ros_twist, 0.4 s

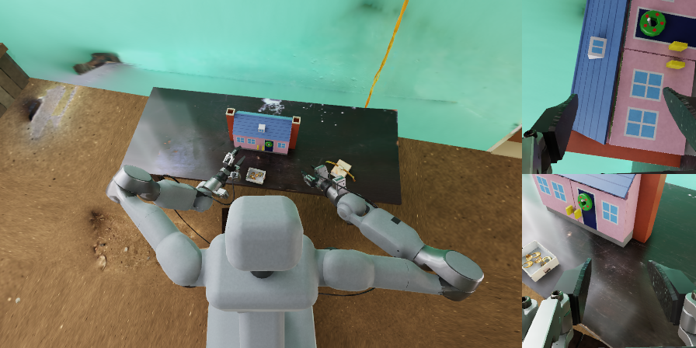R 456 -202 190, 78 38 -50, 43 -90 0, 50. L 574 90 141, 84 -54 1, -12 -21 -97, 70. Camera -142 7 1274, 47 -1 -88, 0 -100 1

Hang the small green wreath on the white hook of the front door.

right_twist: {linear: {x: 0.000, y: 0.000, z: 0.000}, angular: {x: 0.00, y: 0.00, z: 0.00}}
right_gripper: {position: 0.050}
left_twist: {linear: {x: -0.009, y: 0.029, z: 0.011}, angular: {x: 0.00, y: 0.00, z: 0.00}}
left_gripper: {position: 0.070}
